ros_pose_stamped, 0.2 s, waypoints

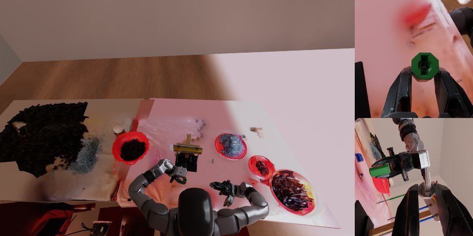R 193 -117 180, 9 95 28, 13 -29 95, 17. L 225 31 115, -27 -65 -71, -93 37 1, 21. Camera -116 58 1077, 65 3 -76, 6 -100 1
right_pose: {position: {x: 0.1926, y: -0.1174, z: 0.1798}, orientation: {x: -0.073, y: -0.594, z: -0.801, w: 0.026}}
right_gripper: {position: 0.0170}
left_pose: {position: {x: 0.2254, y: 0.0311, z: 0.1154}, orientation: {x: 0.519, y: -0.765, z: 0.211, w: 0.318}}
left_gripper: {position: 0.0212}

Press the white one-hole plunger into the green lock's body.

right_pose: {position: {x: 0.2109, y: -0.1097, z: 0.2014}, orientation: {x: 0.039, y: -0.549, z: -0.830, w: -0.089}}
right_gripper: {position: 0.0029}
left_pose: {position: {x: 0.2255, y: 0.0310, z: 0.1155}, orientation: {x: 0.519, y: -0.765, z: 0.211, w: 0.318}}
left_gripper: {position: 0.0097}
